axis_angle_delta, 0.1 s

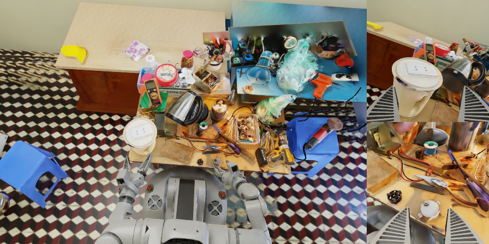R 402 -184 65, 64 30 -71, 42 -91 -1, 69. L 356 252 242, 93 -2 -35, 10 -94 33, 119. Camera -15 20 1403, 45 2 -89, 8 -100 2

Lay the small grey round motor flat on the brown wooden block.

right position: 2.0 0.7 -2.2; rotation: -0.72 -0.69 -0.07 0.7; gripper: 6.4
left gripper: 11.9
